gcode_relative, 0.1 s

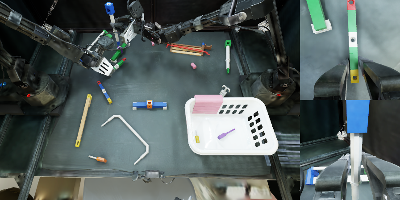R 263 168 178, 45 89 0, 89 -45 1, 14. L 126 196 28, 41 -33 -85, -63 -78 0, 11. Camera -399 -5 674, 50 2 -87, 1 -100 -2

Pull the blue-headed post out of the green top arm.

T1 G91 G1 X0.0 Y0.0 Z0.0 A0.0 B0.0 C0.0 S0.0
T2 G91 G1 X0.0 Y-0.2 Z-0.5 A0.0 B0.0 C0.0 S0.0
